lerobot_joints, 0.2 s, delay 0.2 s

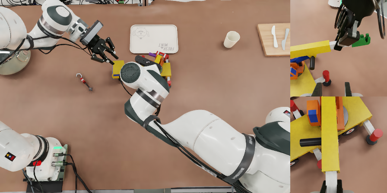R joints 126 46 -68 -109 28 127 75, 307 16 154, 31 -14 -94, -45 -89 -2, 15. L joints -32 11 12 -123 -57 105 131, 403 167 230, -44 -69 -57, -86 51 3, 34. Camera -86 10 1033, 35 1 -94, -1 -100 -1
{"right_j1.pos": 126.0, "right_j2.pos": 45.9, "right_j3.pos": -68.2, "right_j4.pos": -109.3, "right_j5.pos": 28.1, "right_j6.pos": 127.0, "right_j7.pos": 75.5, "right_grip.pos": 17, "left_j1.pos": -31.9, "left_j2.pos": 11.0, "left_j3.pos": 12.3, "left_j4.pos": -122.5, "left_j5.pos": -57.5, "left_j6.pos": 104.6, "left_j7.pos": 131.2, "left_grip.pos": 38}

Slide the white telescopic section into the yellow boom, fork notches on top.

{"right_j1.pos": 125.2, "right_j2.pos": 46.4, "right_j3.pos": -67.6, "right_j4.pos": -108.6, "right_j5.pos": 27.7, "right_j6.pos": 127.0, "right_j7.pos": 75.1, "right_grip.pos": 0, "left_j1.pos": -31.9, "left_j2.pos": 11.0, "left_j3.pos": 12.3, "left_j4.pos": -122.5, "left_j5.pos": -57.5, "left_j6.pos": 104.6, "left_j7.pos": 131.2, "left_grip.pos": 38}
